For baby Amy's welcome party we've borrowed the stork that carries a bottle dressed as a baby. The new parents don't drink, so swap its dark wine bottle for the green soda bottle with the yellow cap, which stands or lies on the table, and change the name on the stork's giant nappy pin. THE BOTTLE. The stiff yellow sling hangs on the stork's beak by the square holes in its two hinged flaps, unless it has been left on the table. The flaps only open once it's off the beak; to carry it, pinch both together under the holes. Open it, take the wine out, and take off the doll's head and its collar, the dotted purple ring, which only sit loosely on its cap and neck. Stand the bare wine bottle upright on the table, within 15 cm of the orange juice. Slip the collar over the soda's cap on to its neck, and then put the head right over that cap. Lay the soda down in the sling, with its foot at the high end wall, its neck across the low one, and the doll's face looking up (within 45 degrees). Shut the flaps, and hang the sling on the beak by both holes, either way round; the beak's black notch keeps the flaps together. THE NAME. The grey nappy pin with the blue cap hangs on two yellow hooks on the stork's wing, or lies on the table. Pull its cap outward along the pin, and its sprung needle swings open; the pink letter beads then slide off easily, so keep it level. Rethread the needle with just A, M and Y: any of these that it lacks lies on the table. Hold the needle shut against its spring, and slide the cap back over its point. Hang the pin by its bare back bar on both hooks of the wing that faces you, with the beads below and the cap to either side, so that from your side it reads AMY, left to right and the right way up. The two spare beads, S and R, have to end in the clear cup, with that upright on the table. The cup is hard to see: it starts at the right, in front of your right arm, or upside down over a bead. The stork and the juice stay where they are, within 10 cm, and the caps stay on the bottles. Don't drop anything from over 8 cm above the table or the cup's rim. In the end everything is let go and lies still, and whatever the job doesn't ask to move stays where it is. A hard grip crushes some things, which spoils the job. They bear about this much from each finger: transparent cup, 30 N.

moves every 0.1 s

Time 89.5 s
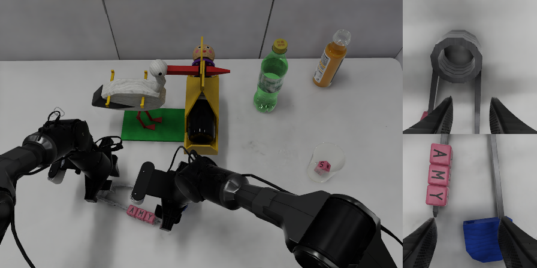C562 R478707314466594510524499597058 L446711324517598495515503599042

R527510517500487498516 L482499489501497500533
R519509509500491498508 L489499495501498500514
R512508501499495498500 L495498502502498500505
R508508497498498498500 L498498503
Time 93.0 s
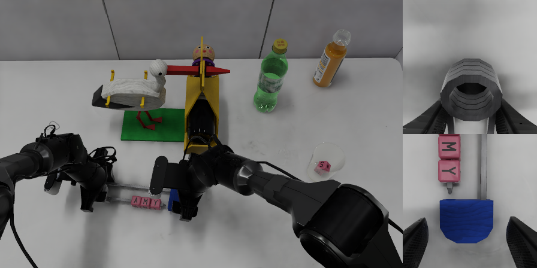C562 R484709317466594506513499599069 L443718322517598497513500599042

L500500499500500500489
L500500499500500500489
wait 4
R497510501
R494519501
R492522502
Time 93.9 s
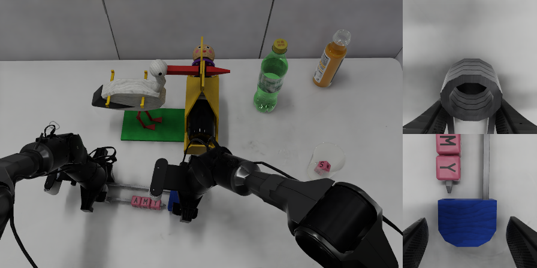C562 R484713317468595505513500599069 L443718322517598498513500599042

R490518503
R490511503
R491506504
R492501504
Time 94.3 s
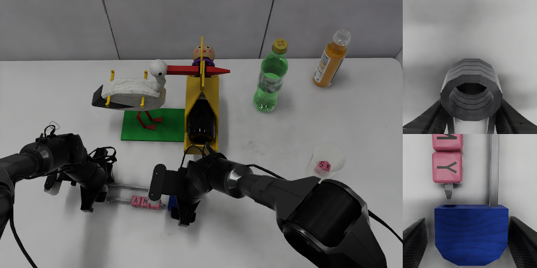C562 R483719317469595504513500599069 L443718322517598498513500599042

R493497505502500503500
R494496505502500503475
R494496505501500502475
R494496505501500502486
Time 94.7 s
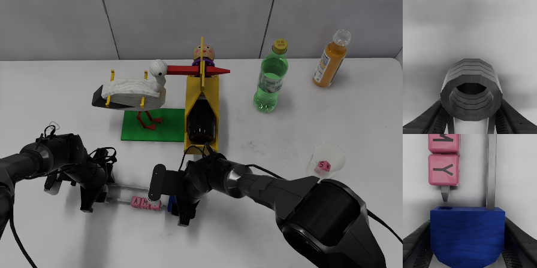C562 R483719317468595504513500599054 L443718322517598498514500599042

R495496504501500502491
R496496503501500502491
R496496503501500502491
R492496503
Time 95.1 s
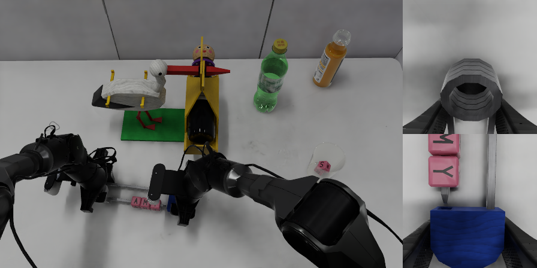C562 R482719317468595504513500599054 L443718322517598497513500599042

R488496504
R486497504
R485496503
R485496502
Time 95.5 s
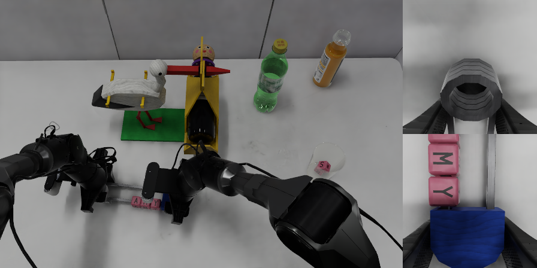C562 R479719318467594504512500599054 L443718322517598498513500599042

R486497502
R485496502
R484496501 L503500500
R485496500501502502490 L504500500
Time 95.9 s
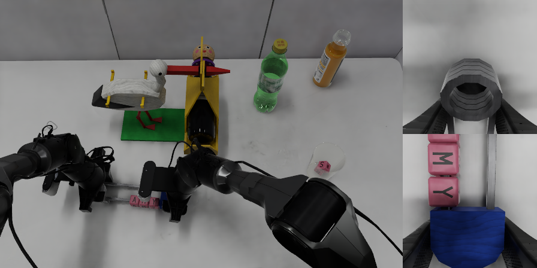C562 R478719319469595503510500599054 L441718322517598498511500599042

R485496500501503503490 L504500500
R485496500501503503490 L504500500
R485496500501503503490 L504500500
R485496500501503503490 L504500500
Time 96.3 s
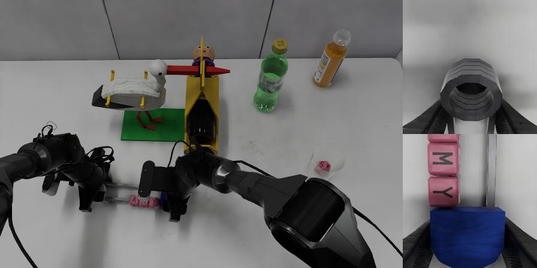C562 R478719319470595503510500600054 L441718322517598498510500599042

R485496500502503504490 L504500500
R485496500502503504517 L504500499
R485496500501503504517 L504500499
R487497499501502503511 L504500500
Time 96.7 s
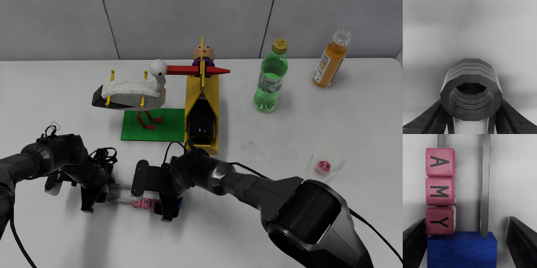C562 R473717319466594505512499599069 L443718322517598497514500599042

hold
R507504500 L498500502
R507504500 L498500502
R507503500 L498500502
R506503500 L498500501
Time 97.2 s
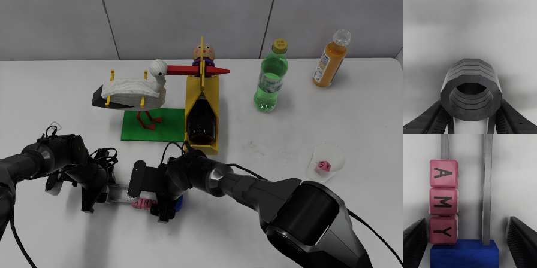C562 R472717319465594505513499599069 L443718322517598497514500599042

R505503500 L498500501
R504502499 L498500501
R503502498
R502501498
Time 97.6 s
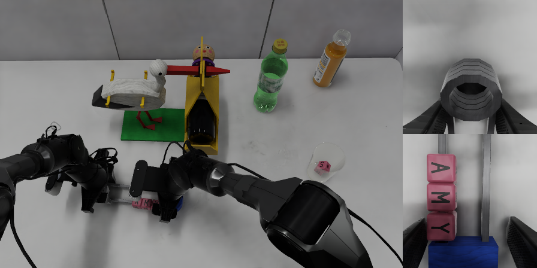C562 R473717319466594505513499599069 L443718322518598497514500599042

R501501498
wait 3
R504489500
R509478499
R525464498502507502500
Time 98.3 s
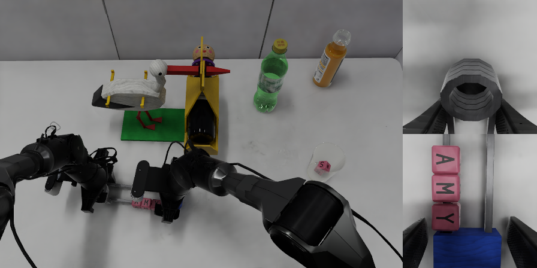C562 R475715318467594504513500599069 L443718322518598497513500599042

R538453498504513504500
R551451497505521506500
R558452499507526508500
R562454500508529509500 L500487501
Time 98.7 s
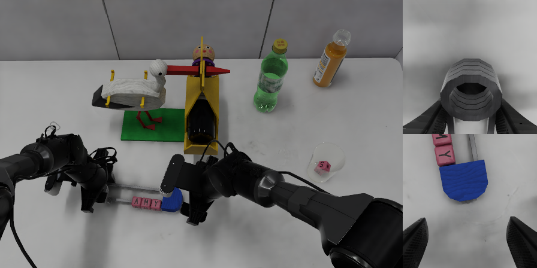C562 R494701314466593515534498594069 L443718322518598497513500599042

R563455500509530509500 L499474502501500501490
R564454500509531509500 L486466515514498503490
R564454499509531509500 L473462531527496505490
R565454499509530509500 L474464539537495505490
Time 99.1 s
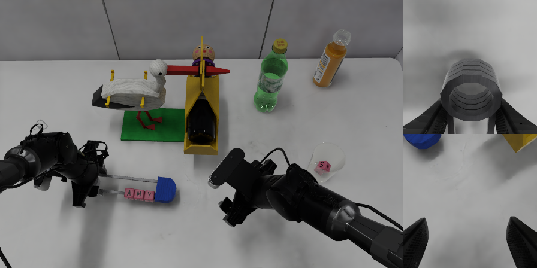C562 R514688313468589532561494579069 L439711325516599507511491599042

R566455497509530509500 L480466541542496504490
R568456495508530508500 L491465539543497502490
R569457494507530507500 L497462539544498501490
R570457493506530507500 L503458538545500499490
